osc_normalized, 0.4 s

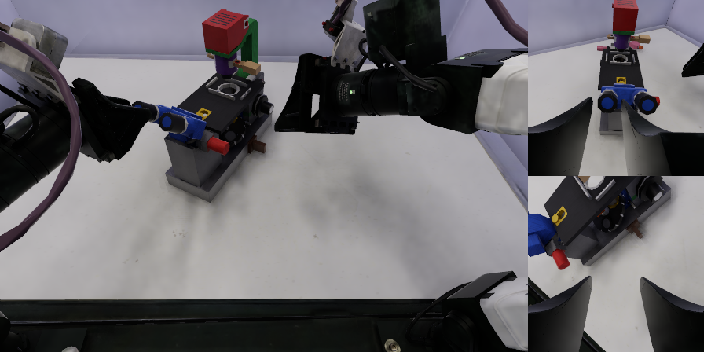R 299 -99 161, 61 58 -53, 41 -81 -42, 62. L 263 141 218, 88 -48 3, -48 -87 4, 37. Camera -85 -25 483, 64 -4 -76, -3 -100 3

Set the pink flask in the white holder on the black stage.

[0.286, -0.212, -0.068, -0.098, -0.144, -0.141, -0.37, -0.115, 0.083, 0.018, -0.008, 0.008, 0.002, 0.17]
